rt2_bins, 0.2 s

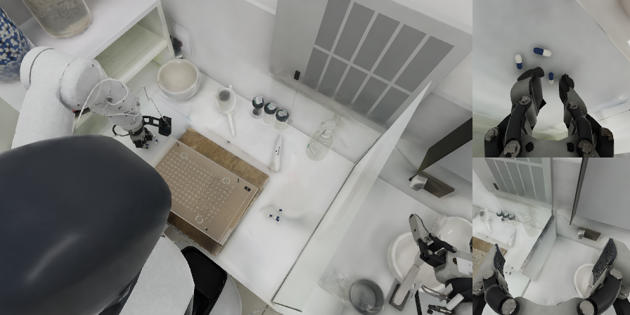R 460 -438 474, 88 39 -26, 40 -92 -3, 120. L 345 395 15, 0 0 -100, -74 -67 0, 20. Camera 143 -190 999, 33 24 -91, 59 -81 0

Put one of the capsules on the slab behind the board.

0 128 128 128 128 128 128 0 128 128 126 128 128 128 214
